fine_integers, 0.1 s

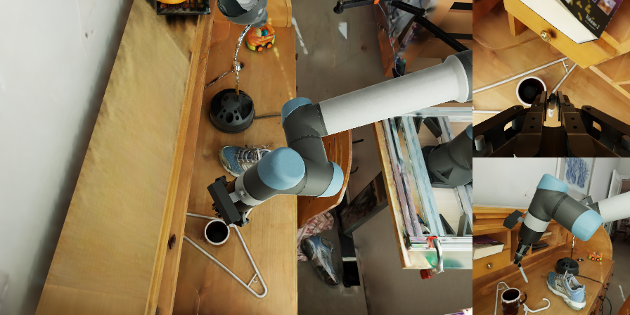R 746 270 240, 45 4 -89, 54 -81 24, 12. Camera 690 519 1049, 3 -44 -90, -100 -7 1
74576,26991,23964,28068,9210,6857,1229

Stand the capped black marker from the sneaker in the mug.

76216,35651,24001,27254,9590,8387,0
